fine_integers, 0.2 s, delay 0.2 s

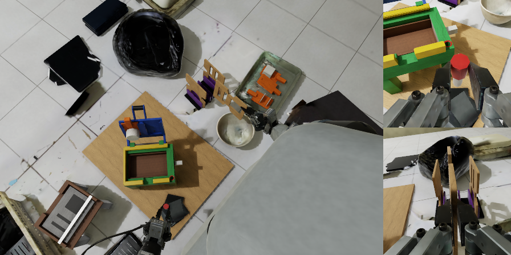R 238 -394 227, 96 -7 -27, -8 -99 -6, 6. L 202 96 258, 38 -72 -58, -88 -47 0, 19. Camera 123 51 1200, 21 -23 -95, -75 -67 0
23758,-39368,22722,24933,-1616,18962,604,20210,9569,25782,20863,-12485,10798,1897

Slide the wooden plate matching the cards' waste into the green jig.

21079,-35854,22974,28077,-2674,18829,0,20198,9563,25779,20863,-12485,10804,0
